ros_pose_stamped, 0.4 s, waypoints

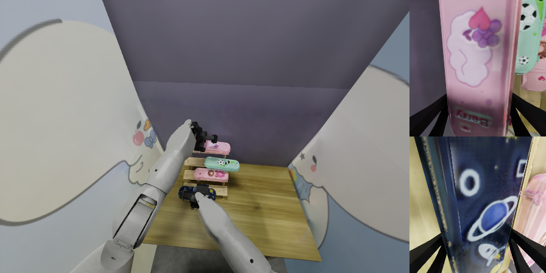R 503 74 128, 48 -7 -87, 87 -10 49, 78. L 737 66 297, 27 -28 -92, -93 15 -32, 75. Base. Camera 156 57 932, 72 0 -69, -1 -100 -1
right_pose: {position: {x: 0.5031, y: 0.0743, z: 0.1281}, orientation: {x: 0.724, y: 0.642, z: 0.164, w: 0.191}}
right_gripper: {position: 0.0776}
left_pose: {position: {x: 0.7365, y: 0.0656, z: 0.2974}, orientation: {x: -0.620, y: 0.759, z: -0.200, w: 0.016}}
left_gripper: {position: 0.0751}
base: {forward: 0.0000, left: 0.0000, turn_left: 0.000}

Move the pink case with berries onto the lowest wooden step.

right_pose: {position: {x: 0.4523, y: -0.0257, z: 0.2287}, orientation: {x: 0.727, y: 0.642, z: 0.159, w: 0.187}}
right_gripper: {position: 0.0373}
left_pose: {position: {x: 0.6534, y: 0.1267, z: 0.2863}, orientation: {x: -0.657, y: 0.726, z: -0.200, w: 0.023}}
left_gripper: {position: 0.0344}
base: {forward: -0.0002, left: 0.0000, turn_left: 0.000}
